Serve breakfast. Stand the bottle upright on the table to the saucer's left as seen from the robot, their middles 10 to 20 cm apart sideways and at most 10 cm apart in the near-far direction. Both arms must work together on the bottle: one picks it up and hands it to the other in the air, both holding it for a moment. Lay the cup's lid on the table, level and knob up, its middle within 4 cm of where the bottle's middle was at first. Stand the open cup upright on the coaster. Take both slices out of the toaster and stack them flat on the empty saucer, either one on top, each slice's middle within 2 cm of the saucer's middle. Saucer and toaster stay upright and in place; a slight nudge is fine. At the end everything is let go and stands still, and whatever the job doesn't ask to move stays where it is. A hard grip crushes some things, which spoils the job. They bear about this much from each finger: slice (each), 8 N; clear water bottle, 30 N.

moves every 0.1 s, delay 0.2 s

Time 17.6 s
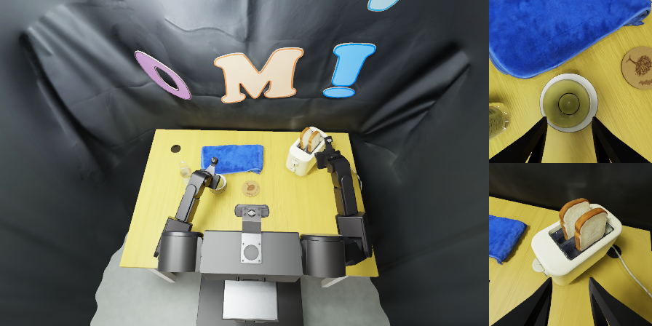C558 R581752419481561577597500524037e610759315 L459788405523586545589500455046e411772318

L503521512
L505526512
L510522511e502497512
L509510507e500497510
L507506501
L505499501500501500495
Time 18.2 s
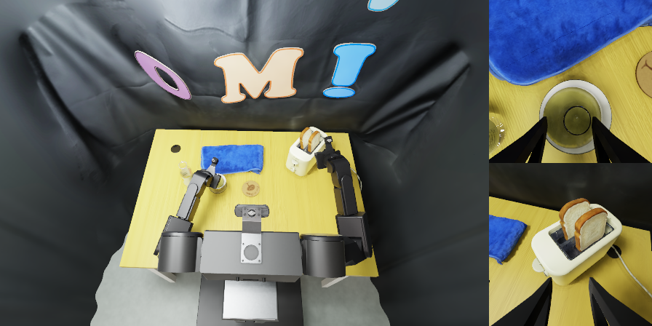C558 R581752419481561577597500524037e610759315 L459797410522586545590500456046e411772320

L505498501500501500495
L505498501500501499492
L505497502501500499492
L504498501500500499492
L503499501500501500492
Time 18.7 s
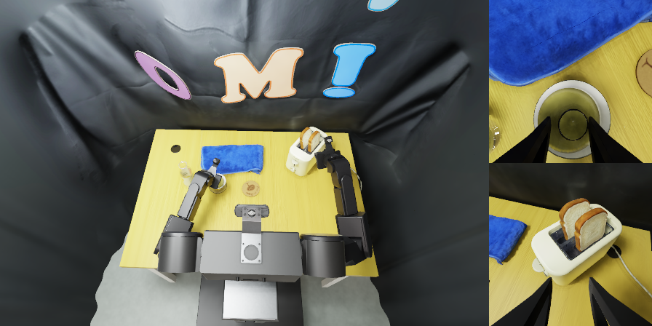C558 R581752419481561577597500524037e610759315 L459797410522587545590500456034e412771321

L502499501500501500492
L502500500500500500492
L501501499500500500495
L501501499500500500495
L500501499500500500506
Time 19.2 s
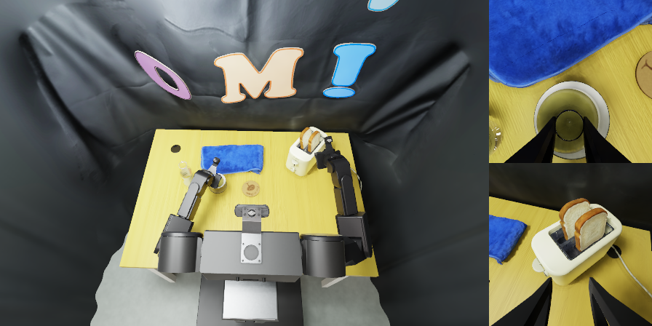C558 R581752419481561577597500524037e610759315 L459797411522587545590500456027e412771321

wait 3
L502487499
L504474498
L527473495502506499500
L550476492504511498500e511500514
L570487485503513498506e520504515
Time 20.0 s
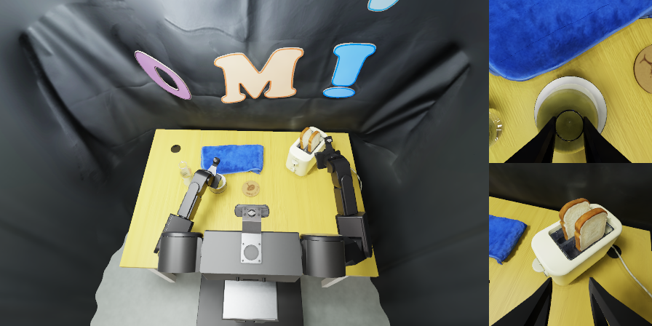C558 R581752419481561577597500524037e610759315 L461793409521588542589501455024e414772322

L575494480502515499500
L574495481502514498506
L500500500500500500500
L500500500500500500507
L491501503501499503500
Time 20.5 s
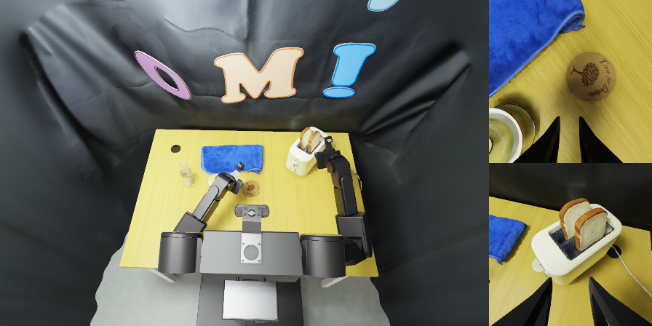C558 R581752419481561577597500524037e610759315 L491792400532587537578497438018e421773327

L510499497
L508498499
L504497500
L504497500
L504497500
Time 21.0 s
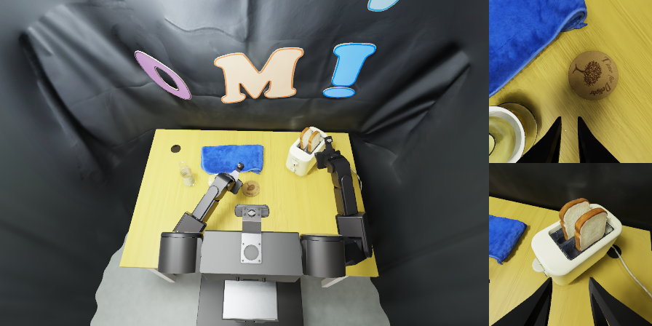C558 R581752419481561577597500524037e610759315 L486793401528588538580501440016e421773328

L498495502500502505529
L490493503499504511529
L480487508499506518517
L472486510499507524500e458449555
L465485512499508527500e438403584
L451485514500511534500
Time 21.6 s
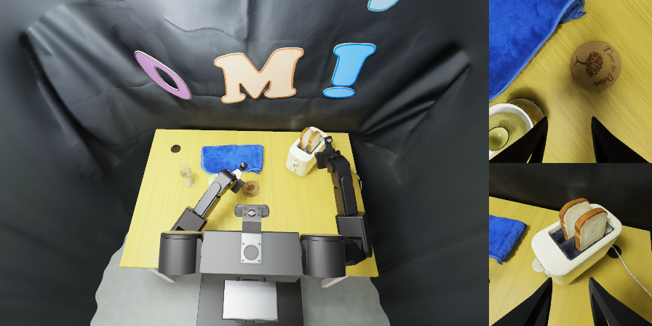C558 R581752419481561577597500524037e610759315 L486790400515594531573510433045e418762339

L456487513500510531500
L466494508498508526500e499420546
L474508506498504516500e503454524
L476515512501501508500
L482515506500498503500
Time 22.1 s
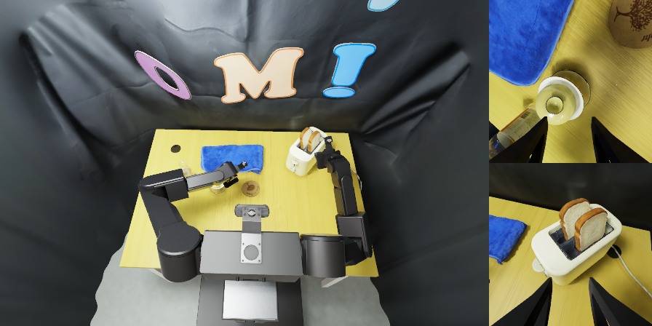C558 R581752419481561577597500524037e610759315 L470785405478593531550538422045e406725368

L486509500499498502500e496497499
L489506499e496497499
L490503500
L490498504
L490498504
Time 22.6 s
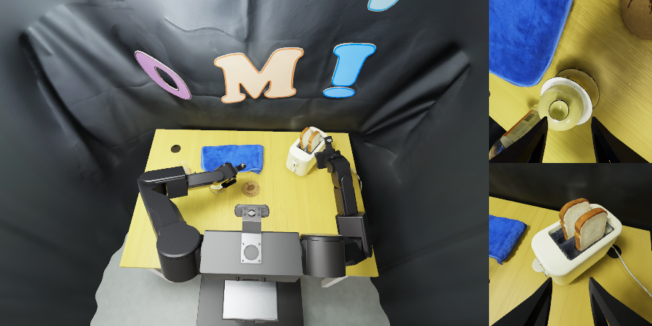C558 R581752419481561577597500524037e610759315 L468789406477593530549538422045e407721369

L492499503
L497499502
hold
hold
hold
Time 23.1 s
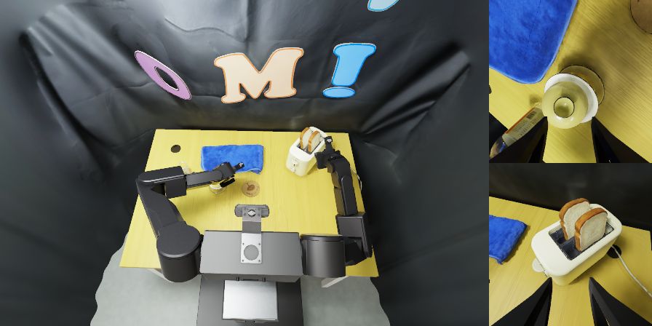C558 R581752419481561577597500524037e610759315 L466789407476592530550538423045e406721369

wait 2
L492510505
L484520510
L481526508
L484529502498498502500e504501502
L494522495e506500504
L500500500500500500500
L500500500
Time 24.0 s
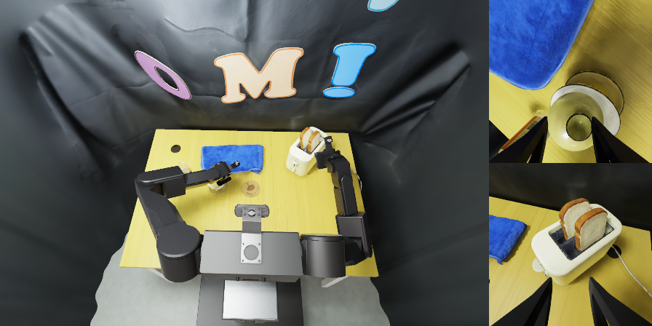C558 R581752419481561577597500524037e610759315 L461795413478592532552539424045e405721369

L503498501
L503501498
L503501498
L506499497
L508497496499503500500
L508497494498508501500
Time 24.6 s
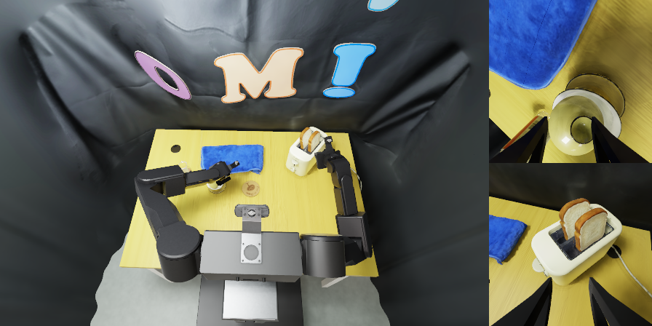C558 R581752419481561577597500524037e610759315 L460795413476592532552540425045e406719370

L505496492498511502500e502485506
L505497492498508502500e503485507
L504497491498509503500
L505500489497511502500
L504499489497511503500
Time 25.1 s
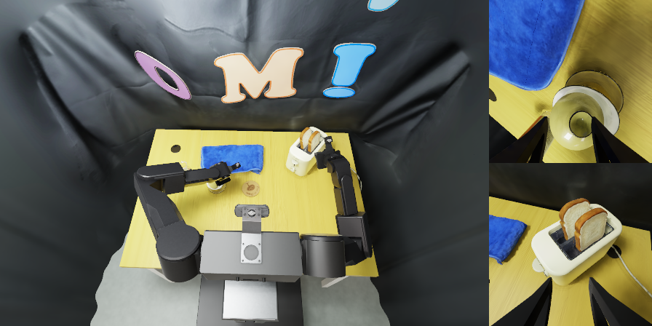C558 R581752419481561577597500524037e610759315 L461794412476592532542540418045e407714371

L501498491498509502500e502486505
L500498493499508502500e502485505
L500498493499505502500
L502500494
L502501494
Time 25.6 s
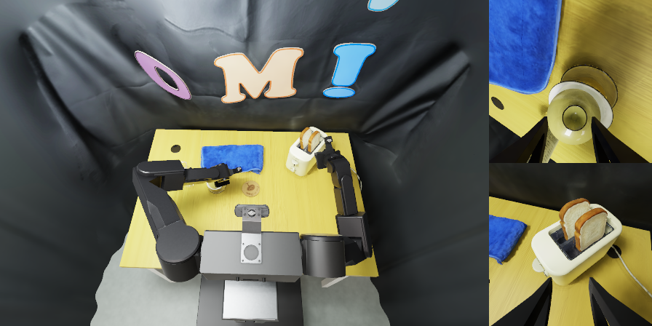C558 R581752419481561577597500524037e610759315 L461793409477592533529539413045e407710373

L502500495
L502501494
L501500496
L500501498
hold
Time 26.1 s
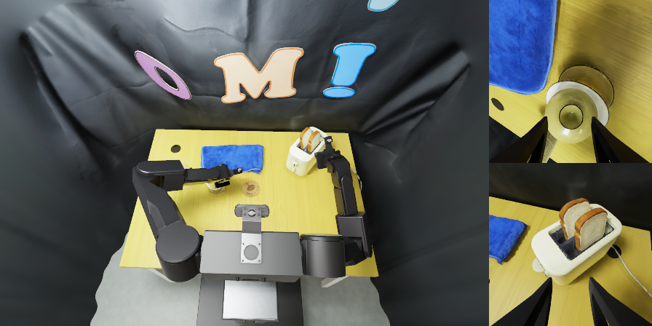C558 R581752419481561577597500524037e610759315 L462793408477592533528538412045e407710373

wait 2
L499503500
L497506501
L497505501
L495507501
L495509502e504498503
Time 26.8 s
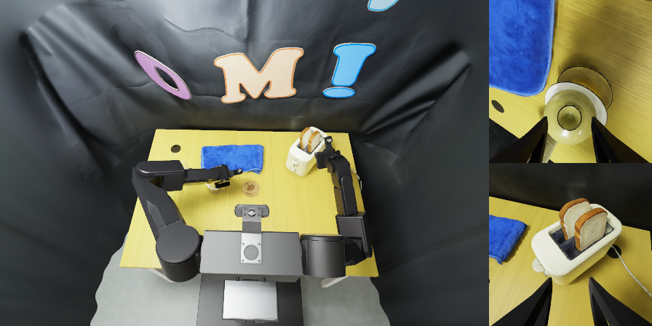C558 R581752419481561577597500524037e610759315 L462794408479592533527538412045e407710373

L493511502e505498503
L493508504
L497503509
L498503509
L498502507
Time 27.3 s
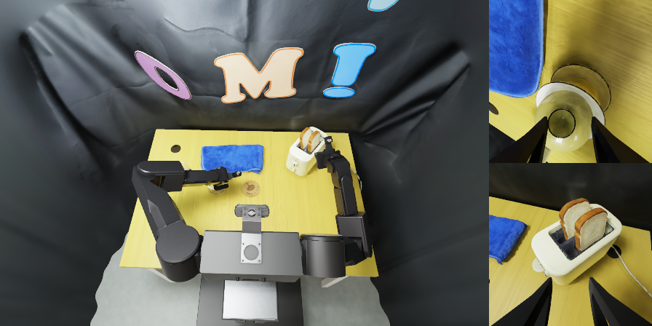C558 R581752419481561577597500524037e610759315 L460797407479592532527537411045e408710373

L499502505
L500501504
L500501504
L499501504
L500501504
L499501503
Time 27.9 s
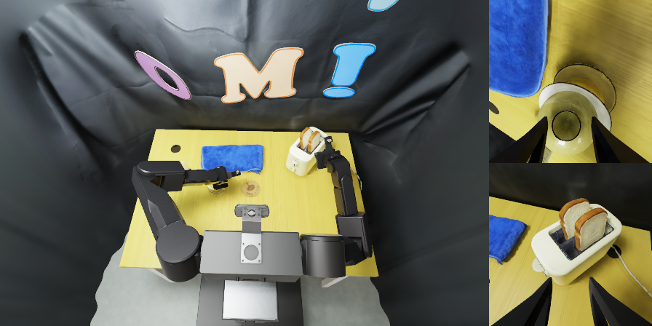C558 R581752419481561577597500524037e610759315 L459798408478592533528538412045e408710373

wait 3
L502500500
L502500500
L502500500
hold
hold
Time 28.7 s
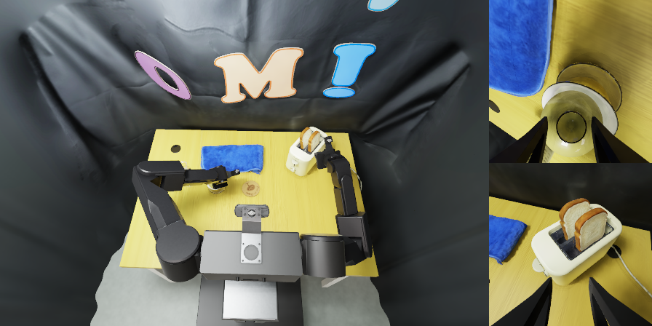C558 R581752419481561577597500524037e610759315 L459798409477592533528538412045e408710373

hold
L501500500500500500495
L501500500500500500495
L500500500500500500492
L499500500500500500492
L499500500500500500492
L499500500500500500492
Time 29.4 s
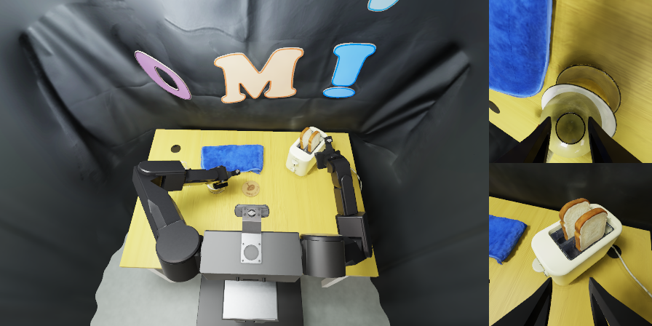C558 R581752419481561577597500524037e610759315 L459798409477592533528538412033e408710373

L499500500500500500492
L499500500500500500492
L499500500500500500495
L499500500500500500495
L499500500500500500506
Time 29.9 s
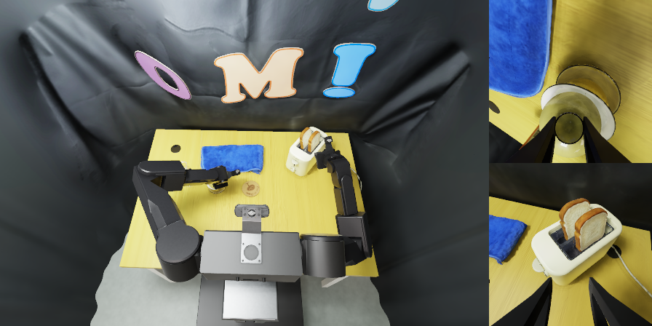C558 R581752419481561577597500524037e610759315 L459798409477592533528538412027e408710373

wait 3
L500488500
L500475500
L509457500501499490500
L515447498502498480500
L535462491503497478500
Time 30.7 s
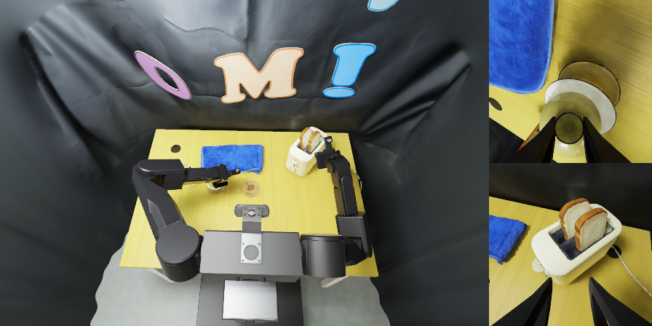C558 R581752419481561577597500524037e610759315 L461792409480593530531535412027e407709373

L558482482503497478500
L580502471500501478500
L587510464499503479500
L584508468500502480500e534551505
L580506470500501480500e535553500
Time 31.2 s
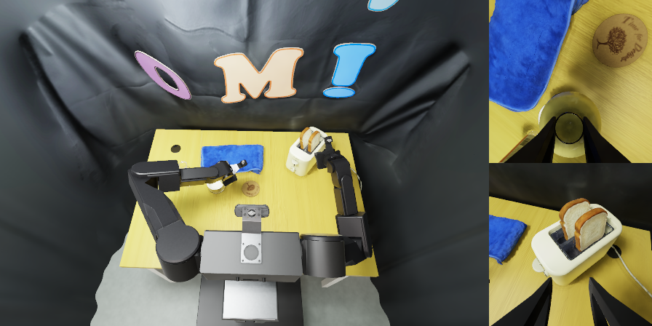C558 R581752419481561577597500524037e610759315 L484784403512593535550525417027e407713371

L580507470499499479500
L579505471500500480500
L576511474500500482500
L571520477500498484500e548552485
L554537483499498491500e543548480
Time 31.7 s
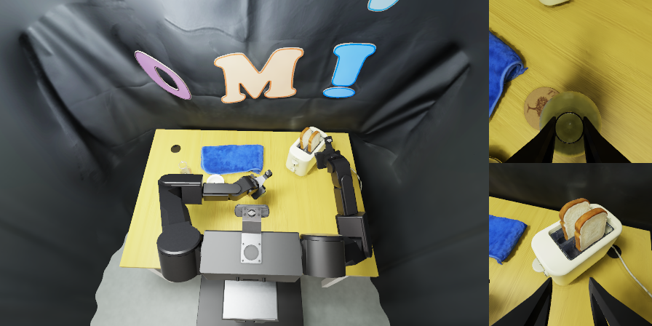C558 R581752419481561577597500524037e610759315 L522788390542583536556508417027e426736371

L541548485497498496500
L519542496
L507534498
L502519499
L502508498
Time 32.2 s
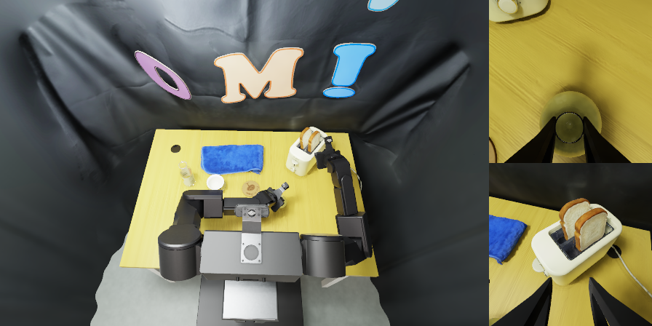C558 R581752419481561577597500524037e610759315 L539805385549579537558502419027e441751365

L506499496
L506498495
L506498496
L506498496
L504499496
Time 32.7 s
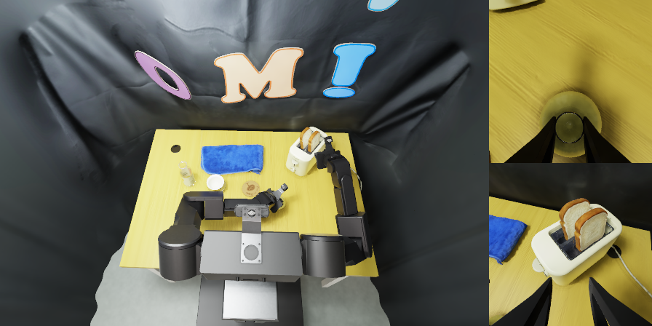C558 R581752419481561577597500524037e610759315 L539807385547580537559503419027e442752364

L502500497
hold
hold
hold
L500503500
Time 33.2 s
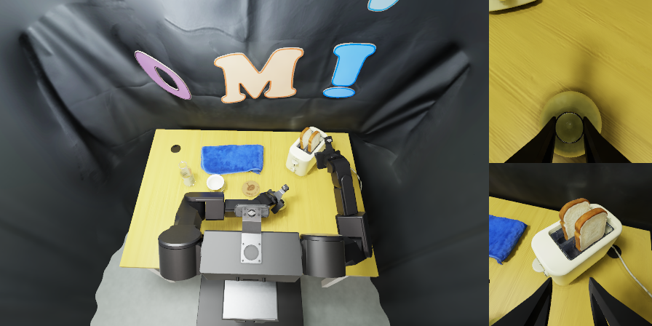C558 R581752419481561577597500524037e610759315 L539807384548580537559502419027e443753363

L500506500
L500508500
L499510501
L499508501
L499505501
L499503501500500501525
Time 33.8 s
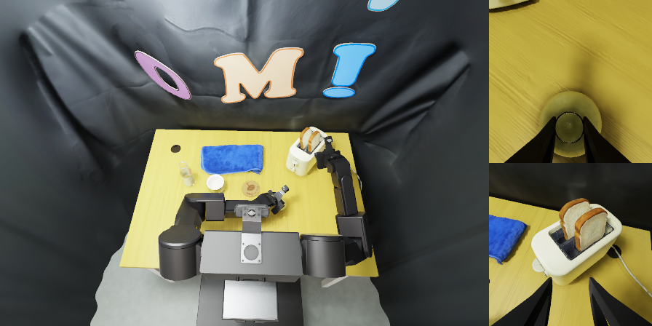C558 R581752419481561577597500524037e610759315 L540809384549579537559502419027e443754363

L499502501500500500525
L499502501500500500515
L498502501
L498503501
L498502501
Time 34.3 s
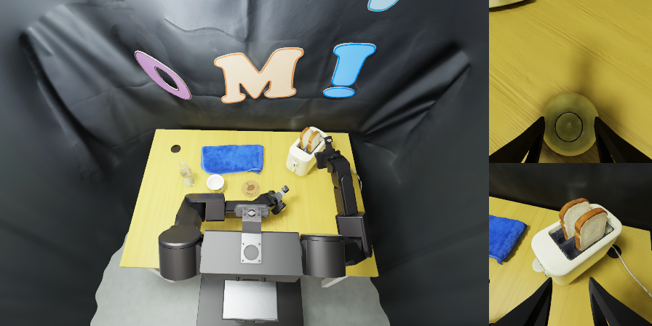C558 R581752419481561577597500524037e610759315 L540809384549579537558502419051e443754363

hold
L497487499
L495474498
R496501505499505499500 L480462499500499499540
R492502511498509498500 L461456506501497499540
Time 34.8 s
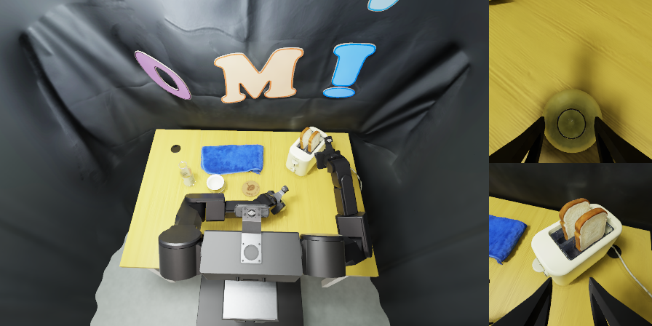C558 R581752419481561577597500524037e609759317 L539808382547581535559501419051e439753363

R478500519497511499500e480503532 L436470514501493500534
R471502525496514498500e472503541 L429480514500491500515e435491483
R468504529495516497500 L429486511499491500506e436492477
R466507531494518498500 L431488507498491499500
R463509532493518498500 L430490505498492500500
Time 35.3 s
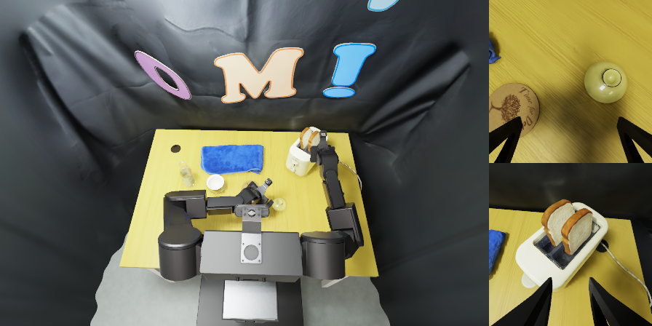C558 R578752428509567574600493494037e600759330 L512797388541582540568501427099e419747360

R466509532493519498500 L429488508499492500500
R468509533492520497500 L429489508498491501500
R469511533491520497500 L429489509499491501500e451479465
R469511533492520497500 L430488508499491501500e455478463
R472512531491520496500 L428490507498490501500
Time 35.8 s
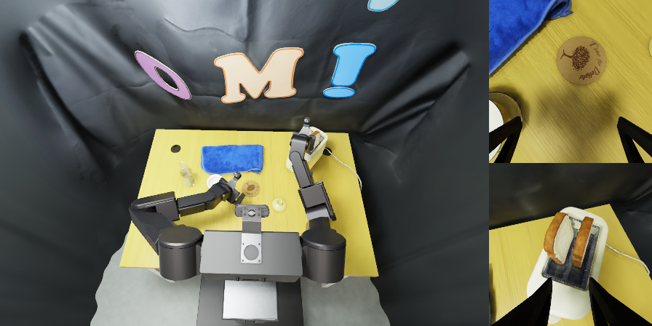C558 R566755443539572557589486457037e577755353 L478795393533585541578500437099e393738348

R485519524491515497500 L439492512499492502500
R499522518492512497500 L448496517500492502500
R512522507494507498500e487493506 L473505519500495501500
R516520500495503500500e498504498 L491509520501497501500
R507511498 L498505515
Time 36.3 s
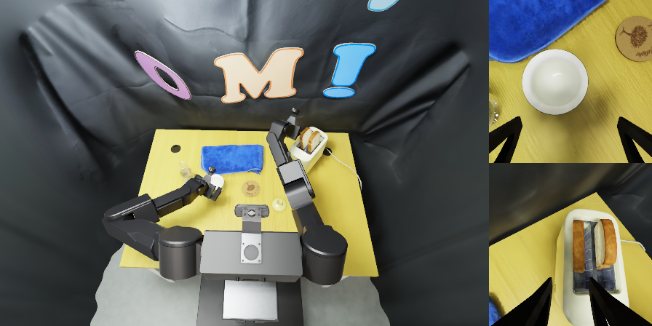C558 R562761454556574538575476438037e559744368 L453794398527587541584499446099e379729338

R500505498 L503499508
R499505498 L503495505
R499505498 L501495505
R499505498 L501495505
R499505498 L501495505
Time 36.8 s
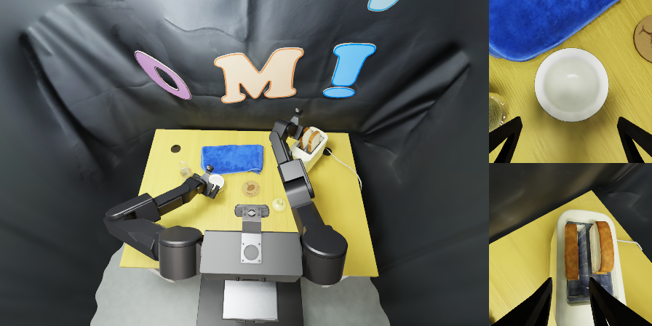C558 R564761455556574538574477437037e559744368 L452797400526587541586499448099e380730338

R499505498 L501495504
R499505498 L501496503
R499504499 L501498502
L501499501
hold
hold
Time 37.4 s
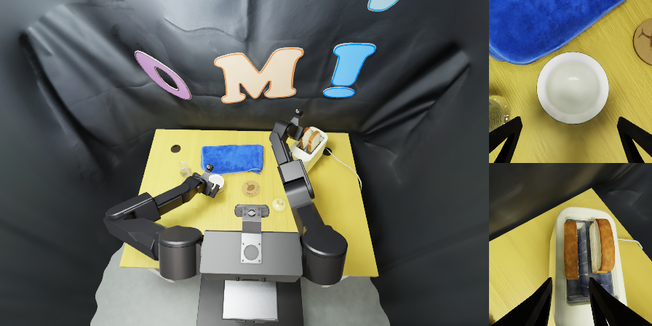C558 R564762454555574538574477437037e559744367 L452796401526587542585500448099e381730339

hold
L504509505
L508519510
L511523515
L510522516
L507515517
L505508516
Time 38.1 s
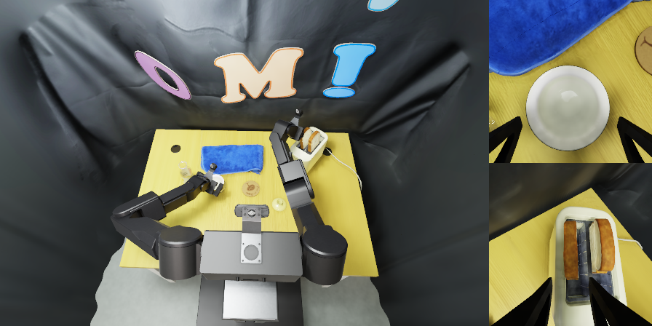C558 R564762454556574537574477437037e559744367 L457802407527586543585499448099e385734343

L500504509
L498503502
L497504498499500502495
L497504498499500501495
L498503499499500501492
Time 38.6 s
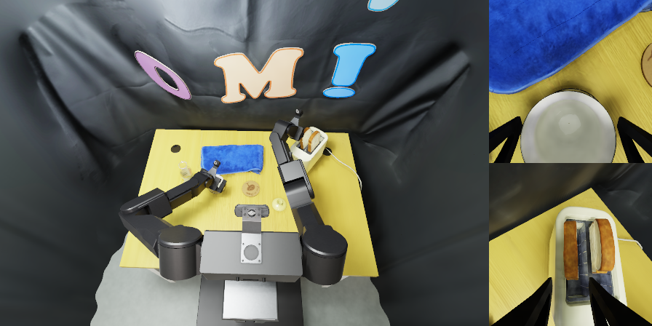C558 R564762454556574537574477437037e559744367 L459803411527586543586499448097e389736346

L498502499499500501492
L499502499500500500492
L499501499500500500492
L499502498499500501495
L499501499500500501495
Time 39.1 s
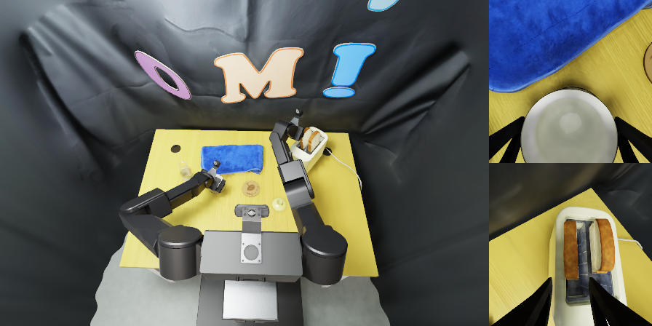C558 R564762454556574537574477437037e559744367 L459804411526586543586500448090e389736346

L500501498500501500506
hold
L499502499
L499502499
L499501499
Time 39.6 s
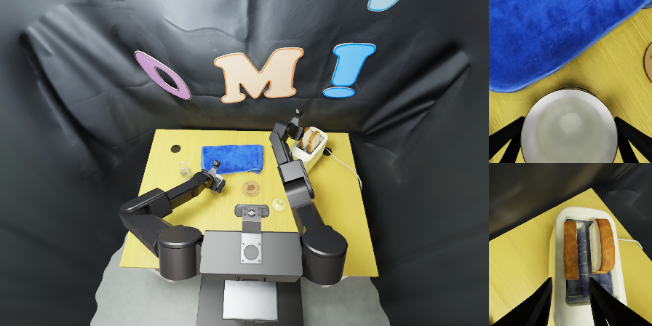C558 R564762454556574537574477437037e559744367 L459804411526587543585500448090e389736347

L499501499
L499501499
hold
R505508502499499499500 L501487499500500500508
R511516504498498497500 L502472499
R514523506497499498500 L529466500
R517525507 L551464503503501498500
R516522506 L574475502503503497500
R513514506 L595485496502505495500e556530530
R507502506500501500495 L591492495502504496500e561531526
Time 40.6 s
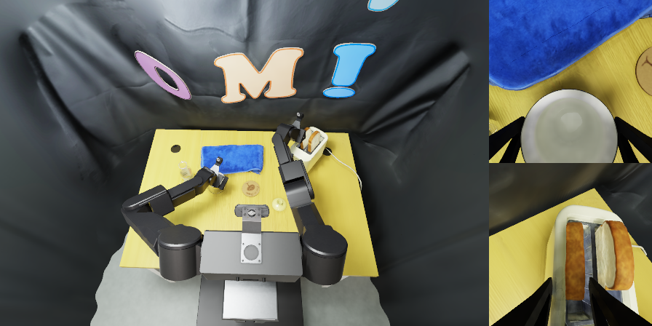C558 R570773457557574536575473439037e559744367 L474796411521588542587503450091e395737351

R500500500500500500500 L500500500500500500500
R500500500500500500504 L500500500500500500500
R499496501501500500505 L483502505500494503500
R499497500 L519495500501501497500
R498496501 L520492496500503496500
